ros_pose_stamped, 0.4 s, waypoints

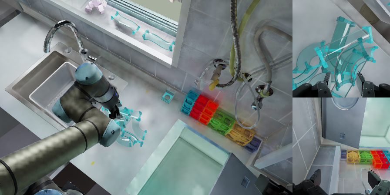R 377 -285 628, 48 -3 -87, 1 100 -3, 88. L 426 270 306, 16 -16 -97, 76 65 2, 50. Camera 166 -47 1156, 39 27 -88, 56 -83 0
right_pose: {position: {x: 0.3767, y: -0.2854, z: 0.6284}, orientation: {x: -0.002, y: 0.968, z: -0.017, w: 0.250}}
right_gripper: {position: 0.0876}
left_pose: {position: {x: 0.4255, y: 0.2698, z: 0.3060}, orientation: {x: 0.418, y: 0.902, z: -0.038, w: 0.107}}
left_gripper: {position: 0.0502}

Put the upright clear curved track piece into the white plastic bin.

left_pose: {position: {x: 0.4302, y: 0.2646, z: 0.2752}, orientation: {x: 0.418, y: 0.901, z: -0.038, w: 0.106}}
left_gripper: {position: 0.0504}
